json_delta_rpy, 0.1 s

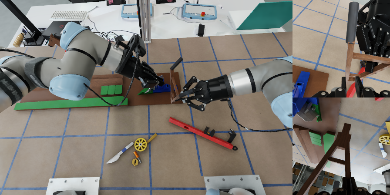R 411 -123 249, 2 84 -54, -95 -16 -27, 9. L 471 -54 283, -10 -78 -62, -95 -11 29, 19. Camera 219 -14 696, 41 3 -91, -2 -100 -5

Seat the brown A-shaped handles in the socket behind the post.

{"right": {"grip": 0.00}}
